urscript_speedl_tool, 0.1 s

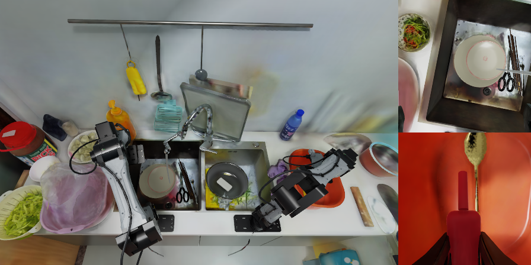R 498 864 349, 2 98 18, 100 -1 -6, 25. L -264 729 375, -8 92 39, 98 0 21, 98. Camera 1178, 2 83 56, 100 -2 0

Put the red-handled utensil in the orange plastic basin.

speedl(in_tool([-0.018, 0.001, 0.075, 0.09, -0.05, 0.01]), a=5) # right
rq_move(255) # right
speedl(in_tool([0.000, 0.000, 0.000, 0.00, 0.00, 0.00]), a=5) # left
rq_move(0) # left
